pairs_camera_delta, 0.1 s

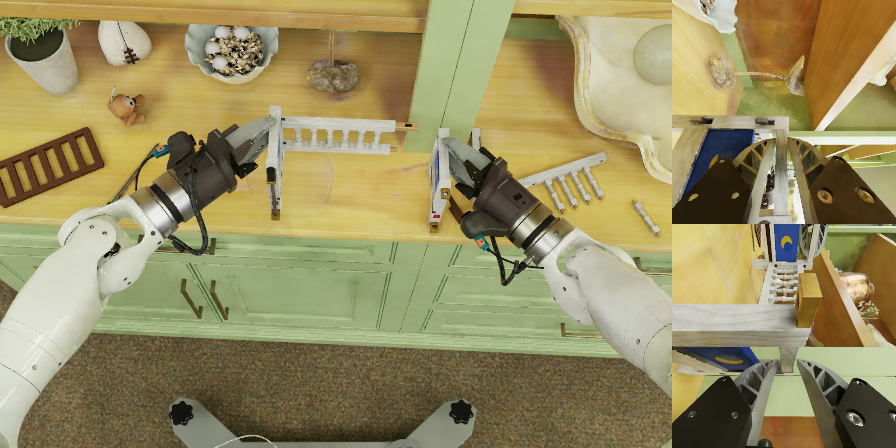R 167 -114 1051, -68 -67 29, 1 -40 -92, 21. L -94 -139 999, 75 -60 28, 1 -41 -91, 12. Camera 1048, 0 -40 -92

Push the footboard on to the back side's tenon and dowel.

R: position x=+0 y=+0 z=+1 rotation rx=-0.1 ry=+0.4 rz=-0.1 grip=-21 | L: rotation rx=+0.0 ry=+0.1 rz=+0.0 grip=-12
